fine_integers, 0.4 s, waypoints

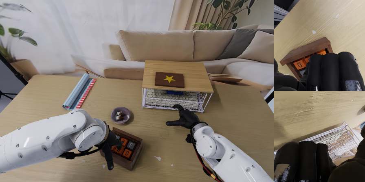R 527 -210 64, 32 79 -53, -91 41 6, 90, tips -38 -89 213, -21 -207 211, -20 -127 106, -7 -125 94, 13 -116 90. L 324 107 109, -56 1 -83, 82 -11 -56, 90, tips -59 97 206, -42 218 207, -19 130 105, -5 129 94, 12 123 88. Camera 93 -24 719, 70 1 -72, 1 -100 -1
52688,-21000,6443,-11769,18786,7242,8984,-3762,-8899,21276,-2117,-20745,21127,-2028,-12735,10626,-656,-12515,9445,1347,-11603,8980,32415,10669,10905,-20013,-17759,5963,9007,-5853,9736,20628,-4161,21793,20694,-1919,13002,10550,-458,12864,9416,1196,12274,8766

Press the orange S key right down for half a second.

52701,-20998,6443,-11778,18794,7259,9203,-3726,-8920,21282,-2089,-20715,21130,-2030,-12736,10625,-666,-12528,9438,1347,-11603,8980,32403,10641,10076,-20065,-17775,5962,9200,-5818,9760,20640,-4117,21756,20708,-1919,13003,10550,-459,12864,9416,1196,12274,8766
